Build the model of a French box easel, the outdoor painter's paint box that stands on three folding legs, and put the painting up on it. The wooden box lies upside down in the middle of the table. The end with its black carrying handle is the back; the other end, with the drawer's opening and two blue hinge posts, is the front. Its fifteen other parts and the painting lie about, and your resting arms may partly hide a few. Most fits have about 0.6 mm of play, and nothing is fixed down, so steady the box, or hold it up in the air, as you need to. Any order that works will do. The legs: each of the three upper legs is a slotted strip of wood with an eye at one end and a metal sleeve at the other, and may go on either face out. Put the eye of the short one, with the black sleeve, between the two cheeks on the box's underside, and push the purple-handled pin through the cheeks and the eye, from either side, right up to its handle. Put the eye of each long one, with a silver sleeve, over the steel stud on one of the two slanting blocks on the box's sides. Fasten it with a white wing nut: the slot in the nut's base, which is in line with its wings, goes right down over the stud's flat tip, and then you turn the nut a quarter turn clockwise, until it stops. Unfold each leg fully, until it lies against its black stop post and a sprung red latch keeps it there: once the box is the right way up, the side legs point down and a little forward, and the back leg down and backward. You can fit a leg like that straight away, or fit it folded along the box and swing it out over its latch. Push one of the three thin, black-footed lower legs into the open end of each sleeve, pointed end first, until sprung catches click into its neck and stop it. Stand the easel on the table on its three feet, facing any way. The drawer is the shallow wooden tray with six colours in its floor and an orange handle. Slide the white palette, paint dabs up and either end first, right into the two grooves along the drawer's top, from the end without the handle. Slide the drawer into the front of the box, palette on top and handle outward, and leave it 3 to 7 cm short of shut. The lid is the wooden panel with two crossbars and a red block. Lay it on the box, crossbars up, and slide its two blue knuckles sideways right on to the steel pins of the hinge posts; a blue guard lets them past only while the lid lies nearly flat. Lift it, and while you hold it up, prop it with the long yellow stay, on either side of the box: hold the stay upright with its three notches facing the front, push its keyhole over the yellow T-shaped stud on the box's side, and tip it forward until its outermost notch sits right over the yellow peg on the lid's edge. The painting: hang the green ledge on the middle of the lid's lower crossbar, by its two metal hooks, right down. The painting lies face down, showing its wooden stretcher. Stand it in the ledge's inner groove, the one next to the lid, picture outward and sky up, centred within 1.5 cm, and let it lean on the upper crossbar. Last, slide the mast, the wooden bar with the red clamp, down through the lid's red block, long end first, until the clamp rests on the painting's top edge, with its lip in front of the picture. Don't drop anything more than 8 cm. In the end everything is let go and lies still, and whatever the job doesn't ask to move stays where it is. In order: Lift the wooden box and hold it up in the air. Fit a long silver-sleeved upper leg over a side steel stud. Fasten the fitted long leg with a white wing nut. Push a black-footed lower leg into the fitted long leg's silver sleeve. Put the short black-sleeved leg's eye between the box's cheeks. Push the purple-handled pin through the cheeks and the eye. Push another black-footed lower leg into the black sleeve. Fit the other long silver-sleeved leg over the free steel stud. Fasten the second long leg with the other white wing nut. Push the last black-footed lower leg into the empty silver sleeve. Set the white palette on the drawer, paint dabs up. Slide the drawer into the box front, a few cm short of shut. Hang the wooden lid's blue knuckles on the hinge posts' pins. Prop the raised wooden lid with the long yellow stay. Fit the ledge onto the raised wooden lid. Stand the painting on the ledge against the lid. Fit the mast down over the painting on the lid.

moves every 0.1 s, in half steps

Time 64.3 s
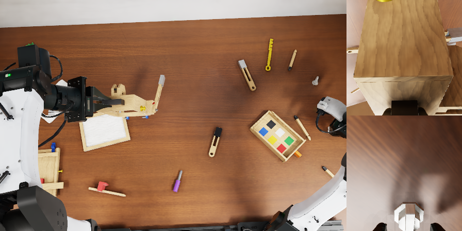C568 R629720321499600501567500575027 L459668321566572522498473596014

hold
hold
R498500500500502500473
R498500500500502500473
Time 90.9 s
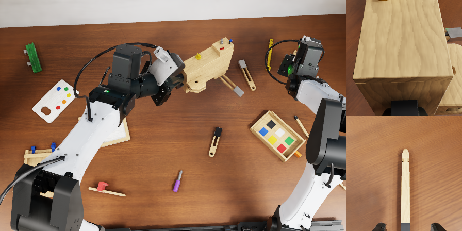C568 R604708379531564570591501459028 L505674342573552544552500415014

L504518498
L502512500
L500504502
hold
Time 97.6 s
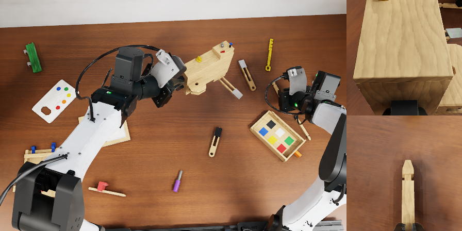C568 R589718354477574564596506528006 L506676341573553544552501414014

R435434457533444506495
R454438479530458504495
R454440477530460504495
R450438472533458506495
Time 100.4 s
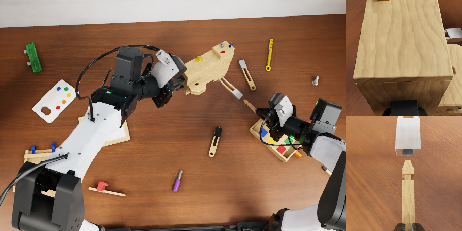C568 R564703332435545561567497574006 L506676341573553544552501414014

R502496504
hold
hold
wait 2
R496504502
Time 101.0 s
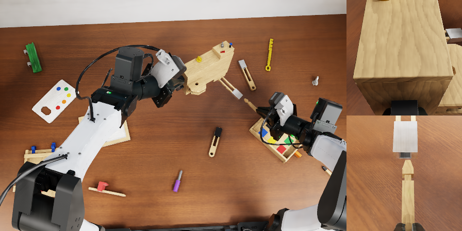C568 R564703333435545562567496574006 L506676341573553544552501414014

R490508503498500502495
R490508503
R490516499492502505495
R490522499492502505495
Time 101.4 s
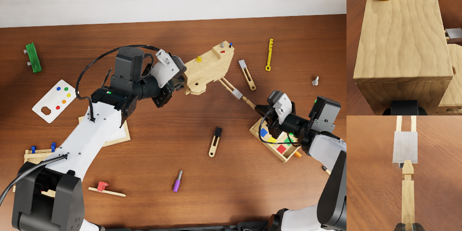C568 R563701334435543562566493574006 L506676341573553544552501414014

R492522497490502505495
R493528492488502505495
R497526492488504503495
R497526492488502503495
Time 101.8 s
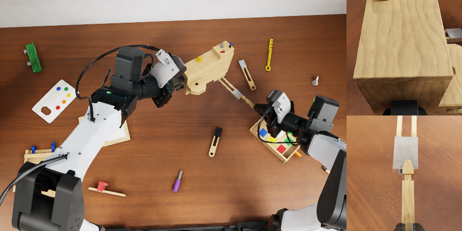C568 R562701335434543562566494575006 L506676341573553544552501414014

R499526492490502503495
R499524492490502503495
R499520492492502503495
R500514494494502500495
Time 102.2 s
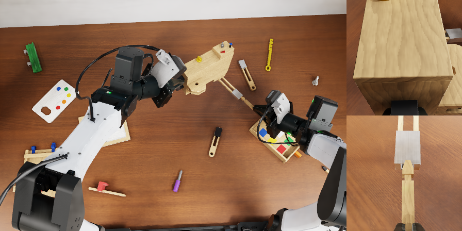C568 R562703334434544561566496575006 L506676341573553544552501414014

R500512494494502500495
R500512494
R500510494
R500510494
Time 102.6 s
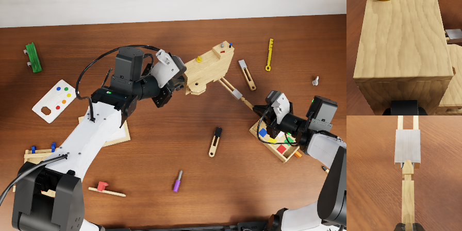C568 R562704334434544561567497574006 L506676341572553544552501414014

R500508496
hold
hold
hold
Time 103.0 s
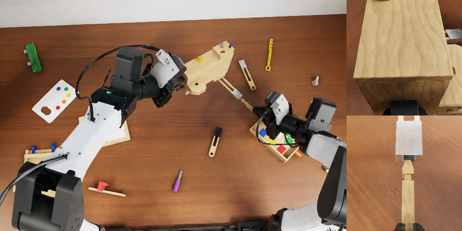C568 R562705334435545561567498574006 L506676341573553544552501414014

hold
R498498504504500502495
R495500508
R496500506
R496502502
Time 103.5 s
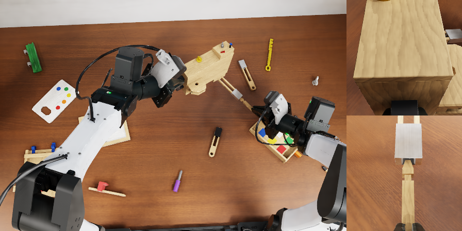C568 R561705334434544561567498574006 L506676341573553544552501414014

hold
hold
hold
hold
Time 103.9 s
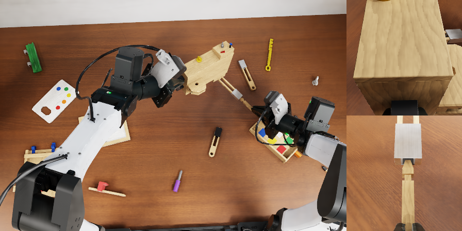C568 R561705335434544561567498574006 L506676341573553544552501414014

hold
hold
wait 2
R498498500
R496498502502498502495
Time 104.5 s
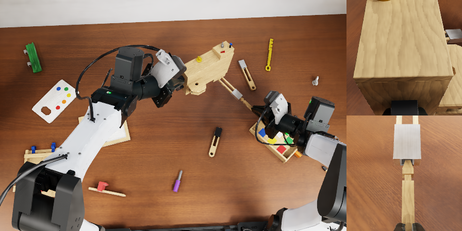C568 R561705335435544562567497574006 L506676341573553544552501414014

R496498502
hold
R496498500
R496496500
R494496502
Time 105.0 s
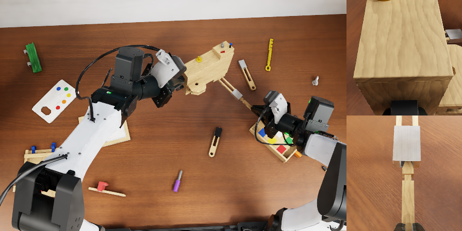C568 R561705335434544561567497574006 L506676341573553544552501414014

R494496502
R496498502
R498498502
R498498502
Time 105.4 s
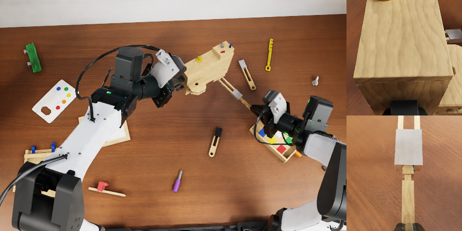C568 R560705335434543561567497574006 L506676341573553544552501414014

R496498504
R494496506
R493496509
R495496510
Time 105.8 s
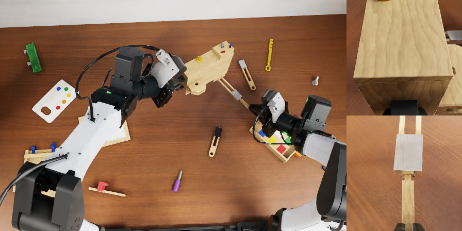C568 R559705336433543561566498575006 L506676341573553544552501414014

R497496510
R499496512
R501496512
R505496512
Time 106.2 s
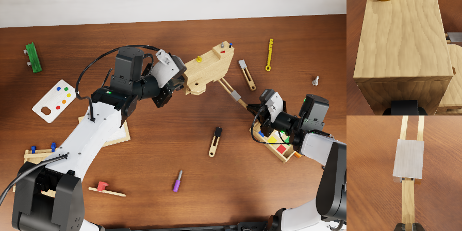C568 R558704336432542560566499575006 L506676341573553544552501414014

R507498512
R507498512502504496495
R507498512502504496495
R507496510
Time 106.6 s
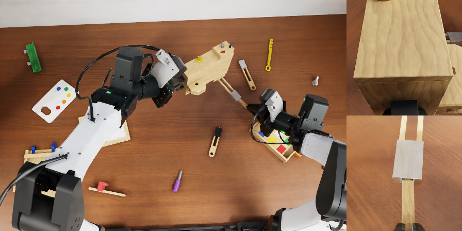C568 R558705336433543560566499575006 L506676341573553544552501414014

R507496510
R507496510
R507496508
R504496506
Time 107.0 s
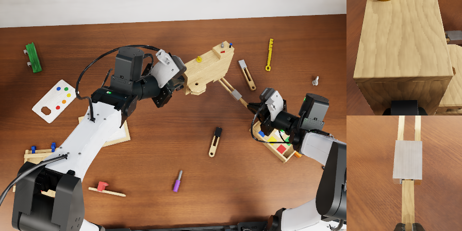C568 R558704337434543561567498574006 L506676341573553544552501414014

R502498504
R500498502
R500498502
hold
R496496504
R493496509
R491494511
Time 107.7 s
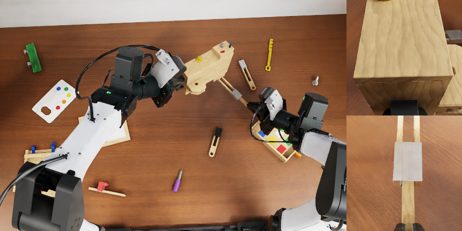C568 R558704338434544562567497574006 L505676342572553544552501414014

R489494511
R487496509
R487496509
R487496509
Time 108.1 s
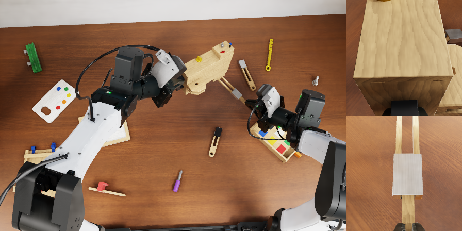C568 R556703339435544562568497574006 L505676342572553544552501414014

R487496509
R485494511
R485494511
R485494511
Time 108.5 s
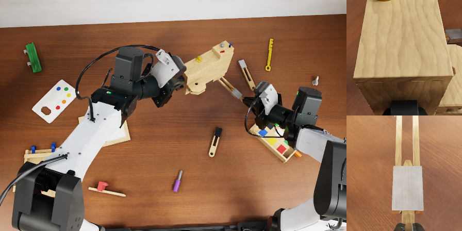C568 R554703341435544562568497574006 L505676342572553545552501415014

R487496509
R488496507
R492496505 L504500496
R494496502 L504500496
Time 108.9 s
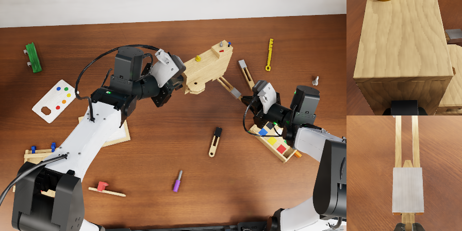C568 R554703342435544562568497573006 L505676342572553545553501415014

R494496502 L506500496
R494494502 L504500496
R494494502 L504500496
R494496502 L504500496
R494496502 L504500496
R494496500 L506500494
R496496500 L506500494
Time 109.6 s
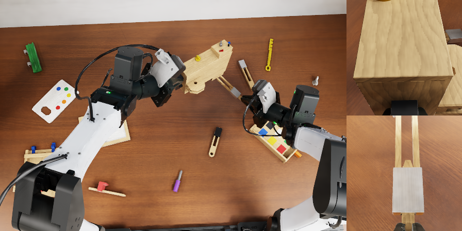C568 R553703342435544562568498573006 L505676342571553546553502415014

R496496498 L506500494
R496496498 L506500494
R496496498 L506500494
R496496498 L504500496
R496496498 L504500496
R498496498 L504500496
R498496498 L504500496
R498496498 L504500496
R498496500 L504500496
L504500496
L504500496
R500498500502500502495 L504500496
R502500502504500504495 L504500496
R496500502 L504500496
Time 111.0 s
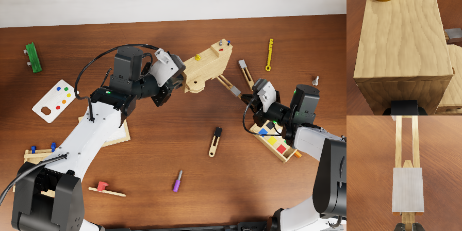C568 R553702343434542563568496574006 L505675343572552546553502415014

R490504501 L504502494
R490506499 L506504494
R490506499 L506506494
R492506497 L506504494
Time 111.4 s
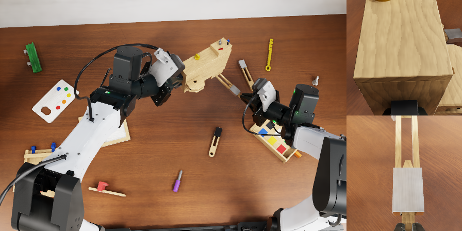C568 R553702344434541563568497573006 L504675343571552546553503415014

R494506496 L506504494
R494506496 L506504494
R494506496 L506504494
R494506496 L506504494
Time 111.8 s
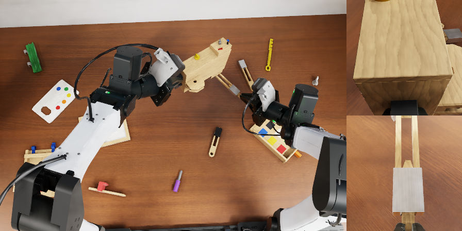C568 R553702344434541563568497573006 L504675343571552547553503415014

R496506496 L506502494
R496506494 L506502496
R498504494 L506502496
R498504494 L506500496
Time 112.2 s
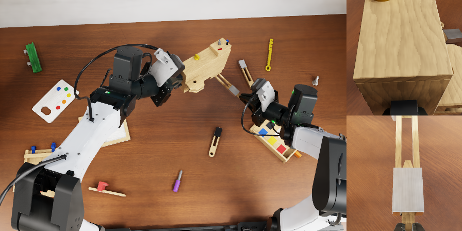C568 R552702344434541563568497573006 L504675343571553546553502415014

L506502496
L506500496
L506500496
L506500496
L506500496
L506500496
R500500500500500500519 L506500496
R500498500500500500519 L506500498
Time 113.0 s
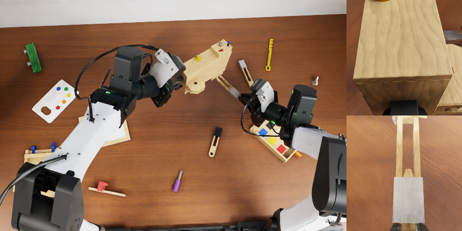C568 R551702343433541562567497574017 L506676340573553542550500414014

R502500500498500500513
R514506503496506498500 L478492526506490502490
R523506508498510494500 L457496545509478507490
R521506508498510494500 L459498543509478507490
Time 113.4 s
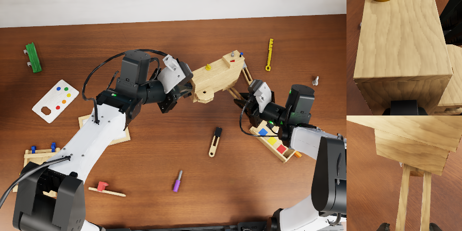C568 R549702342430540560565498576024 L511676336578551536544496410014

R530500498498508494500 L461498541507480508490
R537490489500508496500 L467502537507482510490
R537480487506504496500 L476502528505484510490
R529478486508500495500 L484502523505486510490
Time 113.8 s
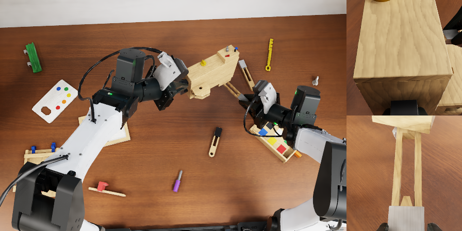C568 R553701341433542561567500574024 L508675338577551539547496412014

R527484484506500498500 L484502521505488510490
R523486486 L485502519505490508490
R517488485 L491498513504494506490
R511492481 L499494508
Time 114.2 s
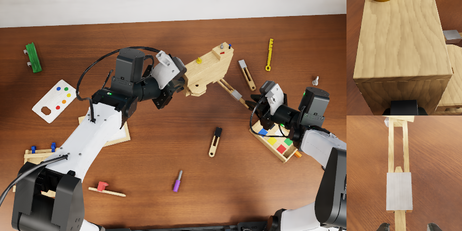C568 R558699340435543563569498573024 L506677341572553544552499415014

R508490479 L502492504
R505492482 L506494500
R501492486 L506498498
R497496488 L506500496
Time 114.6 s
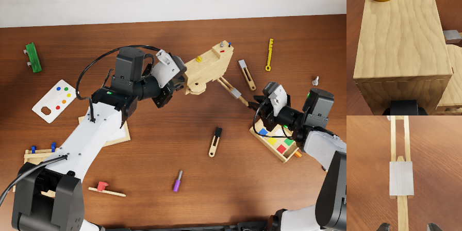C568 R559699339435543563569497573024 L506676341572553545552501415014

R495496488 L506500496
R495496490 L504500498
R495496490 L504500498
R495500490 L504498498
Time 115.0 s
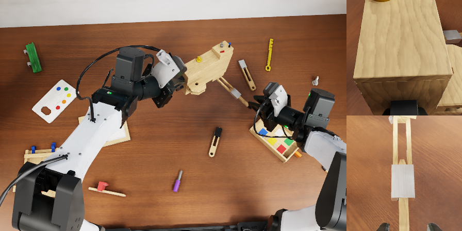C568 R559698338434542563568496573024 L506676341572553544552501415014

R497502492 L504498496
R497504492 L504496498
R500504494 L502498498
R498504496
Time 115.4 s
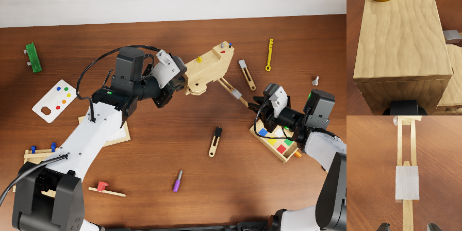C568 R559698337433541562567497574024 L506676341573553544551500414014

R500502498
hold
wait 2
R507458508490502501510
R513416513480502504510
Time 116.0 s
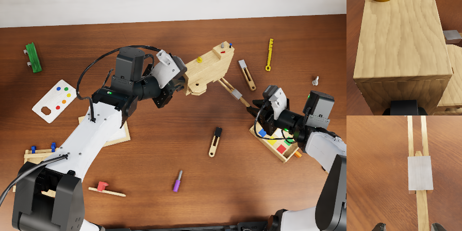C568 R558698334432546557567508574031 L506676341573553544551500414014

R500386528480502504506
R484382533482502503500
R461418515470504506500
R448442506462506507500
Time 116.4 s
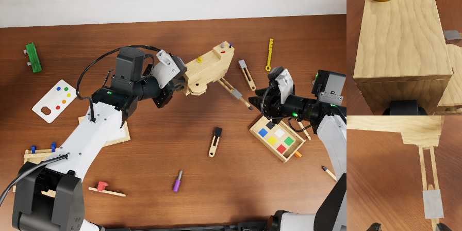C568 R554683335429552548566524571034 L506676341573553544551500414014

R444456502458510503500
R444458500458512501500
R441466494458514499500
R441470490456516497500
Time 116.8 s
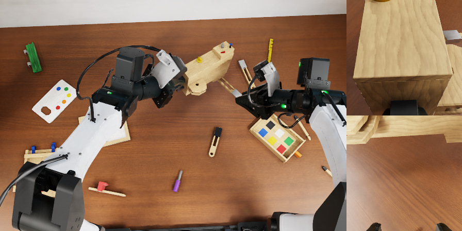C568 R544679331428561534566544561034 L506676341573553544551500414014

R441476486455516493500
R441478484455518491500
R442486482455520487500
R442494478455522485500
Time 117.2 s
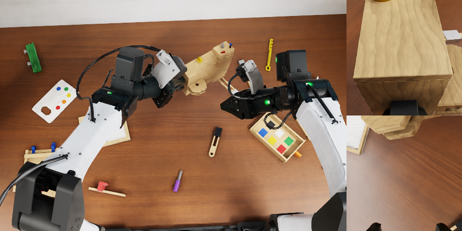C568 R533676324431570520570555545034 L506676341573553544551500414014

R444500476454522481500
R444506472454524479500
R446510470456526475500
R445512468458528473500
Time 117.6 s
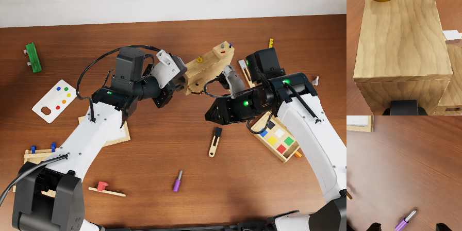C568 R523676315439579505577558526034 L506676341573553544551500414014

R449516466460530469500
R449518462463530465500
R453522459467532462500
R453524457471534460500
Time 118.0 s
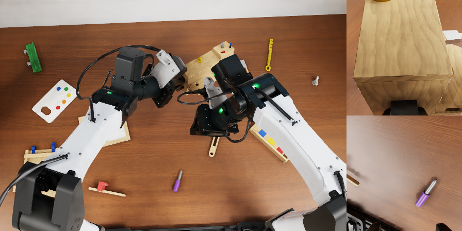C568 R514679304452587492587548507034 L506676341573553544551500414014

R457528457477536456500
R458532455480536453500
R472524478491530465500
R476528480497532464500
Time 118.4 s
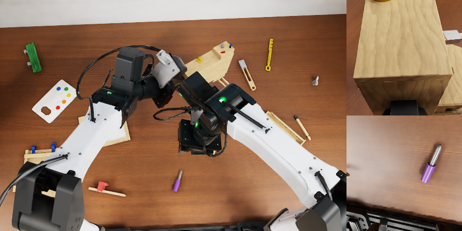C568 R508683294468593485595531491034 L506676341573553544551500414014

R476534472499532460500
R476532474499526466500
R480544475503528466500
R484554475509528465500
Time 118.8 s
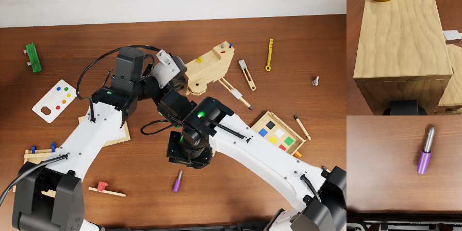C568 R504687287480597485597517481034 L506676341573553544551500414014

R483564465509526463500
R494554480508522471500
R502552496508518477500
R506552502509514483500
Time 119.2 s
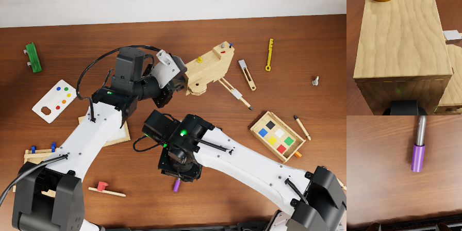C568 R503694281489599487596507473034 L506676341573553544551500414014

R506554496509510483500
R506550494507506483500
R504544498507506485500
R504540502507504487500
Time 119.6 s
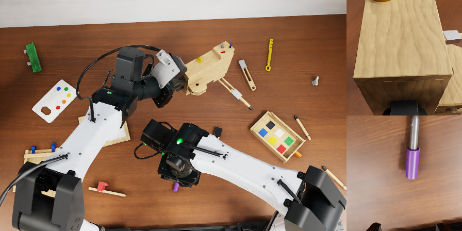C568 R503699279492599488595504470034 L506676341573553544551500414014

R504536502507504487500
R504534502507502487500
R504534500507502489500
R504536500507502489500
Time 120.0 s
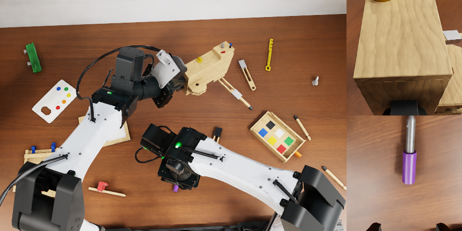C568 R504702278493599488595503469034 L506676341573553544551500414014

R504530502507502489500
R502522506507502489500
R501518508507500489500
R501518508507500491500
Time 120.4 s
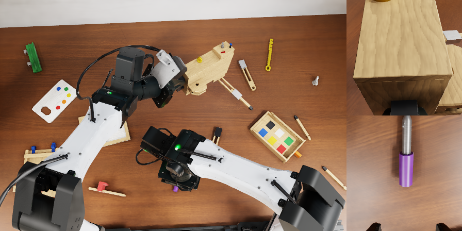C568 R504704278494599489595502468034 L506676341573553544551500414014

R501516508507500491500
R501514508505500492500
R500512506506500494500
R498506506
